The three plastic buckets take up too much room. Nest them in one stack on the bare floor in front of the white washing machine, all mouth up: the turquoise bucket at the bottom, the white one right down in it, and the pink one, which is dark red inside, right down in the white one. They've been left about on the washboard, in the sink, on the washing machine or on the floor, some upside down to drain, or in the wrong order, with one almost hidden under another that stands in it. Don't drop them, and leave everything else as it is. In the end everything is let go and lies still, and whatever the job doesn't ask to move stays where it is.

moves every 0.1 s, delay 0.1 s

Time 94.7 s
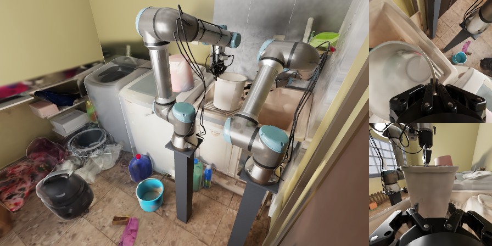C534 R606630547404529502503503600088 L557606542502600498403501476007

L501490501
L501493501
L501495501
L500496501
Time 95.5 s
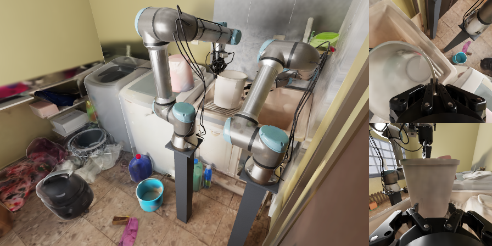C534 R606630547404529502503503600088 L557603542502600498403502476007

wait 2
L495499501
L481493505500501499493
L460483510500503498493
L435472513499505497493
L412461513500507496493
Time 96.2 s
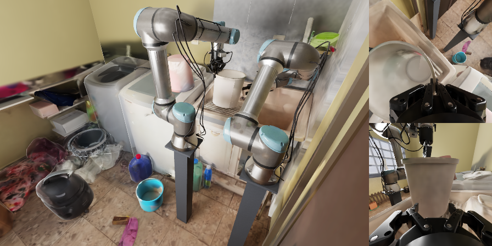C534 R606630547404529502503503600088 L553601543503600498403502476007

L394452508500509495493
L382447501501510495493
L406458497501508496493
L406458489501508496493
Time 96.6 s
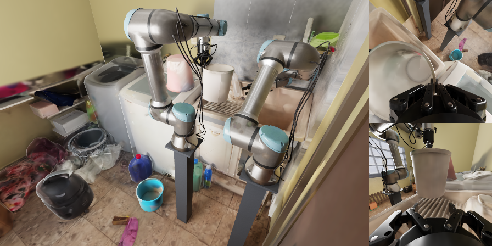C534 R606630547404529502503503600088 L529591546507600497402506483007

L409459482502507495493
L411459477502507495493
L419463475503506496493
L438470478502505497493
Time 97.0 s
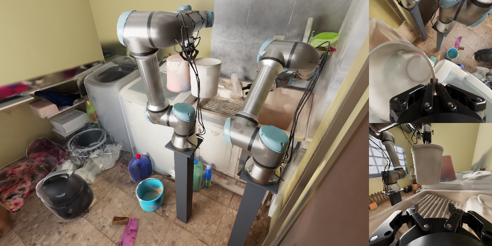C534 R606630547404529502503503600088 L507582543510599498401510489007

L459480484502504498493
L476488490
L488493494
L494496497
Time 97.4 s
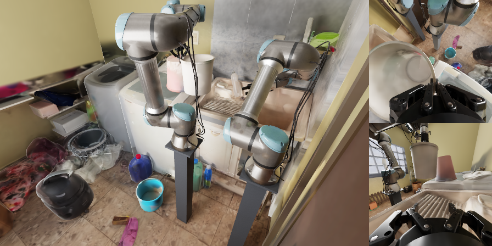C534 R606630547404529502503503600088 L495576539512599499401512493007

L497497499
L499498499
hold
hold
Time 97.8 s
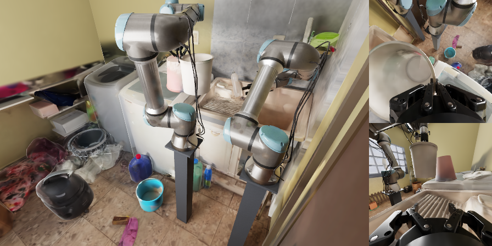C534 R606630547404529502503503600088 L494575538512599499401512494007

L496501499
L484504496
L465508490
L443512481
L422517469499501501493
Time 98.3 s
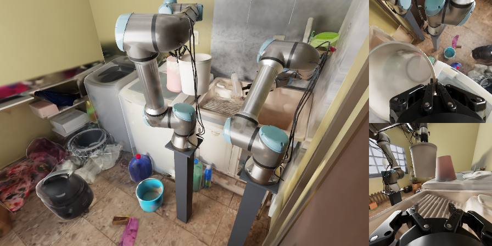C534 R606630547404529502503503600088 L490576537512599500401512494007

L406521455499502500493
L396524441
L393526427499503500493
L418521439
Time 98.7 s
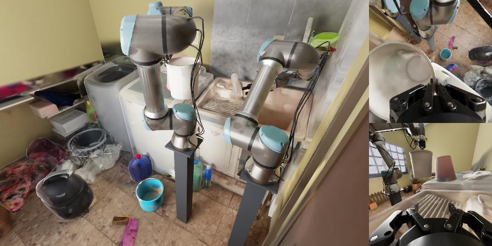C534 R606630547404529502503503600088 L469580528512599499401512495007

L422521431
L429522424500502499493
L431523415500502498493
L437523411500503498493
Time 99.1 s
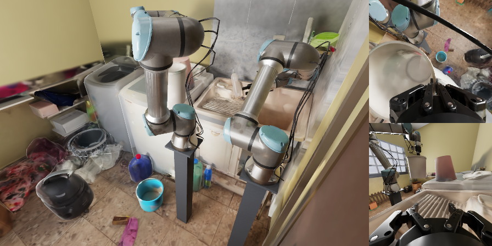C534 R606630547404529502503503600088 L449585512513599499401513497007

L448522414500502498493
L460519425500502498493
L473515443
L484510462
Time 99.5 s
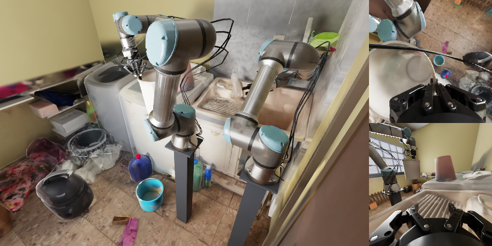C534 R606630547404529502503503600088 L435589492514599499401514499007

L492507478
L496504488
L498503494
L499502497
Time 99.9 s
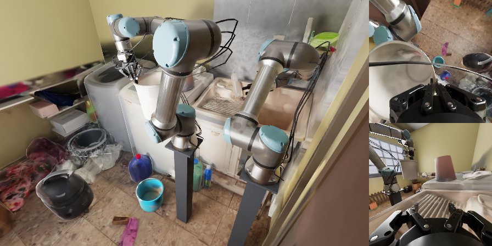C534 R606630547404529502503503600088 L432591485515599499401515499007

L500502498
L500502499
hold
hold
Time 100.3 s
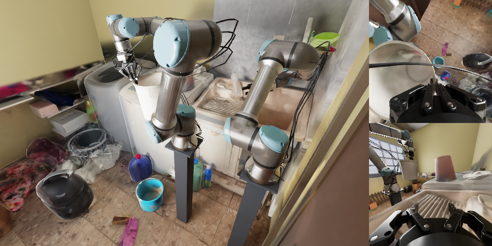C534 R606630547404529502503503600088 L432591484515599499401515499007

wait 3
L498501502
L494506507
L486513513
L477523522501501500493
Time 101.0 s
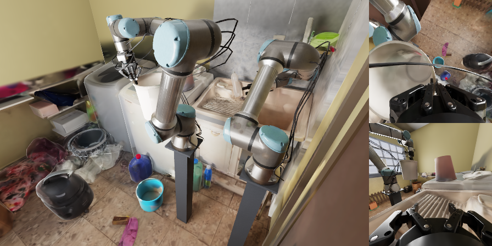C534 R606630547404529502503503600088 L432592485515599499401515499007

L467534529
L458546536501502501493
L450559542
L444573545501503501493
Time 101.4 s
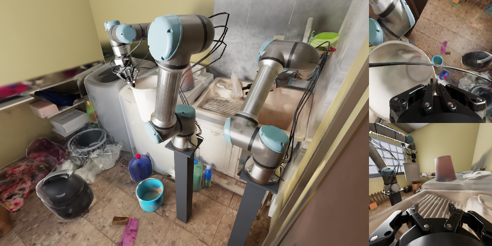C534 R606630547404529502503503600088 L425599491515599499401515500007

L439587546501503501493
L436600545501504501493
L451581534501503501493
L451590530501503501493
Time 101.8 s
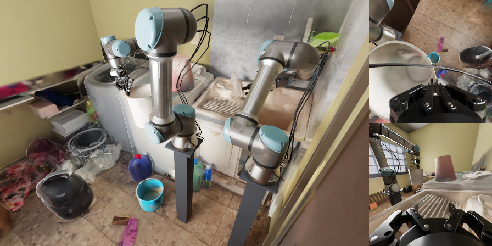C534 R606630547404529502503503600088 L411618502514599500401514503007

L452601526501503501493
L450619523501503502493
L461598516
L463609511500503501493
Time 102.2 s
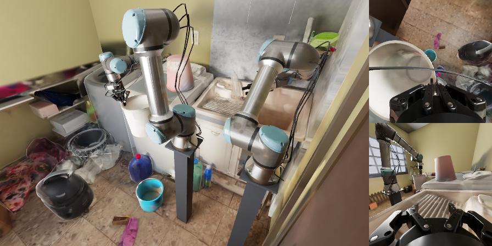C534 R606630547404529502503503600088 L399642510513599500401513505007

L467619504500503501493
L470635497501503501493
L478609495
L483616488501503501493
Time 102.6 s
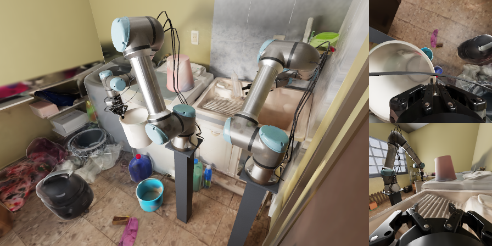C534 R606630547404529502503503600088 L390669512512599500401512508007

L489621480501503502493
L495631472500503502493
L499605475500503502493
L506607469500503501493
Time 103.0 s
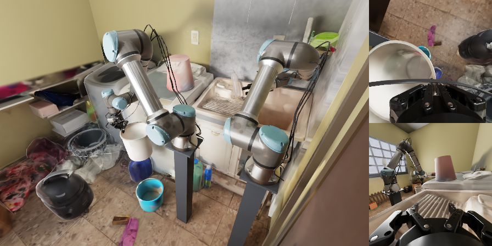C534 R606630547404529502503503600088 L387698508510599501401510510007

L512606464500503501493
L519610457500503501493
L525611452501503501493
L530605449501503502493
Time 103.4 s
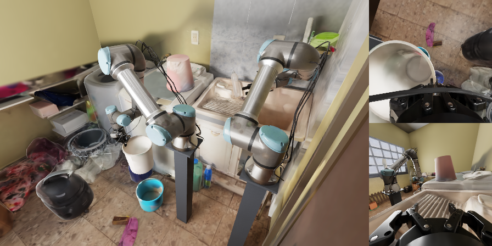C534 R606630547404529502503503600088 L389724500509600501401509512007

L533595448501503502493
L535583450500503501493
L534571454
L531558460
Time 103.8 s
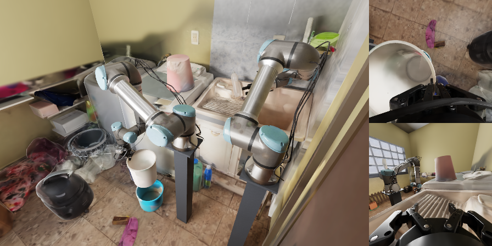C534 R606630547404529502503503600088 L396747488508600501401508515007

L526545468500501501493
L519532476
L513520485
L507511491
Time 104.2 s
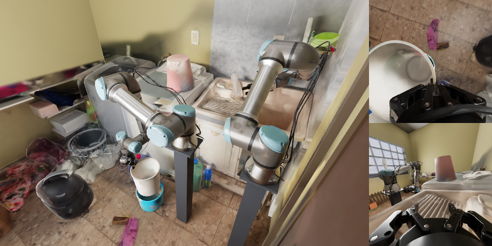C534 R606630547404529502503503600088 L403759480507600501402507516007

L504506495
L502503497
L501502498
L501501498
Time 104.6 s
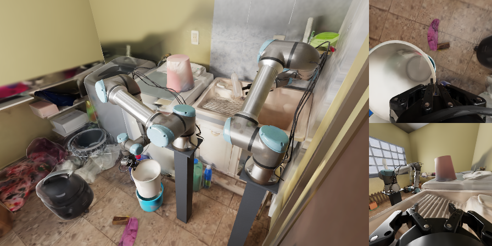C534 R606630547404529502503503600088 L404761479507600501402507516007

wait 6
L500506501
L500512501
L500517501500499499493
L500517502
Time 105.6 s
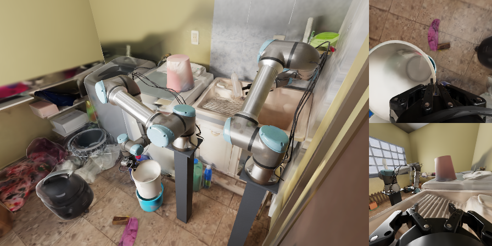C534 R606630547404529502503503600088 L404762478507600501402507516007

L500519502
L500520502
L500521502
L499523502
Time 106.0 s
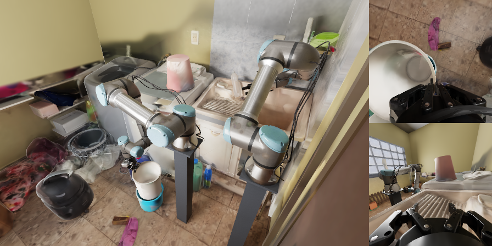C534 R606630547404529502503503600088 L404767478508600501401508515007

L499523502
L499523502
L499523502
L499523503
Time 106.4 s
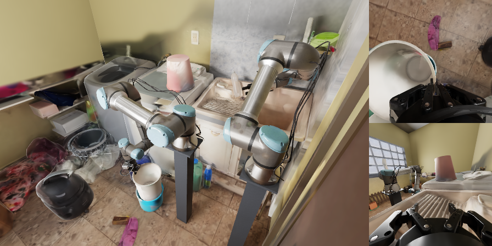C534 R606630547404529502503503600088 L404772478508600501401508515007

L499523503
L499524503
L499524503
L499524503
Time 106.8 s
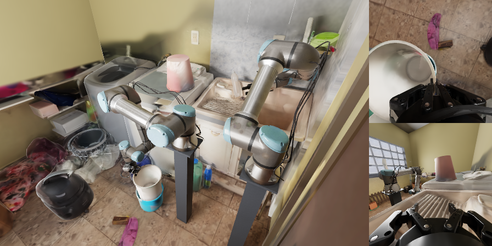C534 R606630547404529502503503600088 L404778479508600501401508515007

L499524503
L499523503
L499523503
L499523503
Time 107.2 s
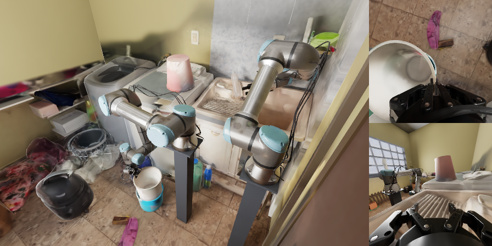C534 R606630547404529502503503600088 L404783479508600501401508515007

L499523502
L499524502
L500524502
L500524502
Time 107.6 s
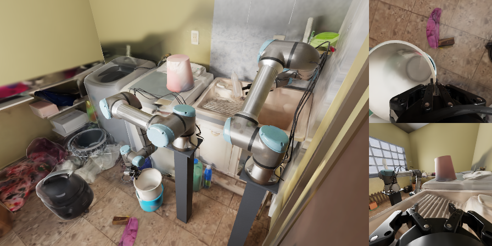C534 R606630547404529502503503600088 L404789479508600501401508515007

L500524502
L500524503
L500523503
L500523503
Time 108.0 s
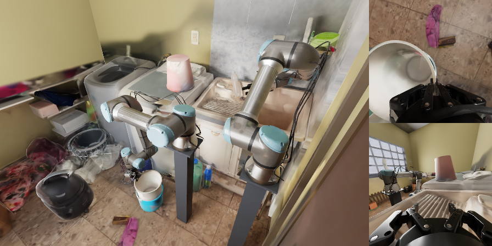C534 R606630547404529502503503600088 L404794480508600501401508515007

L500523502
L499524502
L499524502
L499524502
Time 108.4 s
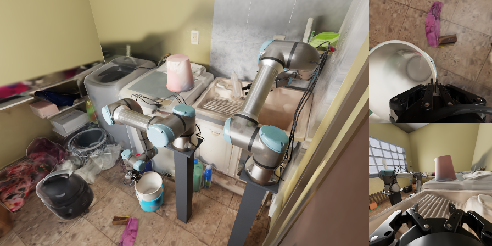C534 R606630547404529502503503600088 L403800480508600501401508515007

L500522502
L500519502
L500517502
L500516502
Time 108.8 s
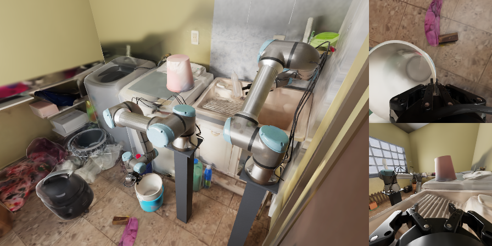C534 R606630547404529502503503600088 L403805480508600501401508515007

L500512502
L500508501
L500505501500499500539
L501503501500499500539
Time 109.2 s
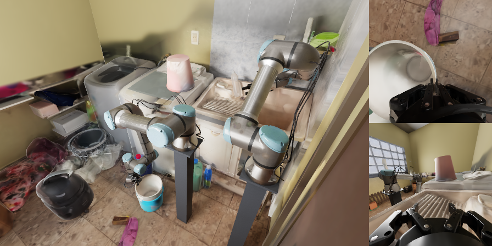C534 R606630547404529502503503600088 L403808480508600501401508515007

L501502501500499500539
L500501501500500500539
L500500501500500500530
L499500501500500500516
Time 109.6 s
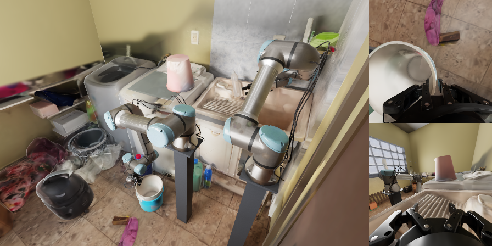C534 R606630547404529502503503600088 L403809480508600501401508514037

hold
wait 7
L500495500
L499491500
L499487500
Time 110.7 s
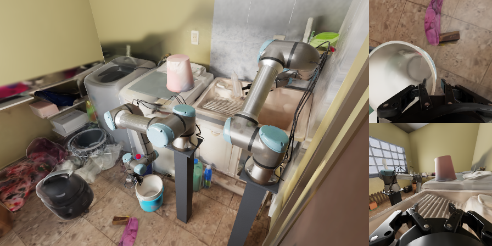C534 R606630547404529502503503600088 L403809480508600501401508514046

L498484500
L498482500
L498482500
L498480500
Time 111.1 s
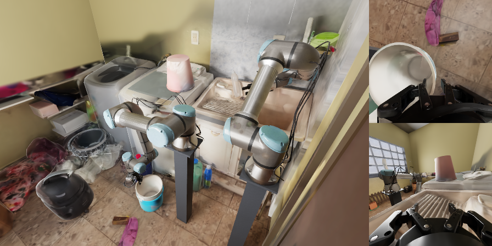C534 R606630547404529502503503600088 L403805480508600501401508514046

L499479500
L499477500500500500540
L499476500500500500540
L499476500500500500540
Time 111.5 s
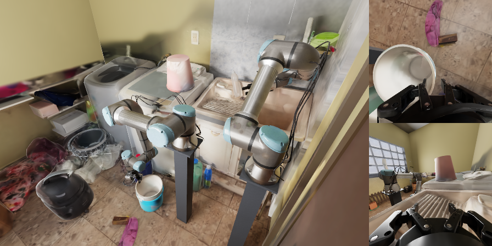C534 R606630547404529502503503600088 L403801480508600501401508514046

L499476500500500501540
L500481500500500501531
L500487500500500501517
L500492500
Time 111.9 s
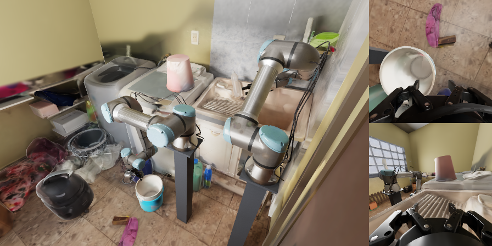C534 R606630547404529502503503600088 L403795480508600501401508514085

L500496501
L499498501
hold
hold
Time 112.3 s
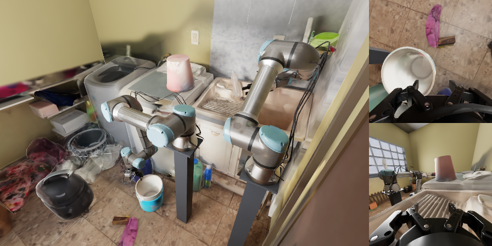C534 R606630547404529502503503600088 L403794480507600501401507514087

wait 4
L499499501500499499500
L497495506501497499500
L493490514501493497500
L488482523501489496500
L483473533502484494500
L478463543501479492500
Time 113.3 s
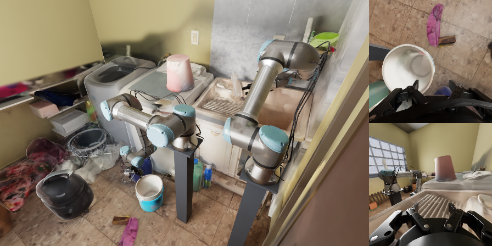C534 R606630547404529502503503600088 L401792483509600502401509510087

L474452552501475490500
L472440560501470489500
L471428566500467487500
L471416570499463485500
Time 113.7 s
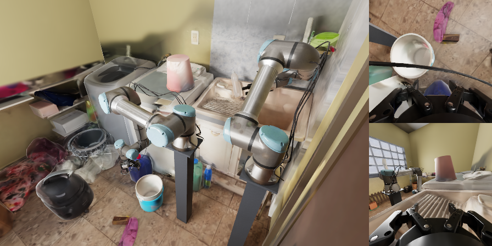C534 R606630547404529502503503600088 L395781495516599505402516490087

L472404573498461484500
L475393574497459482500
L482414556497468486500
L485406555496467485500
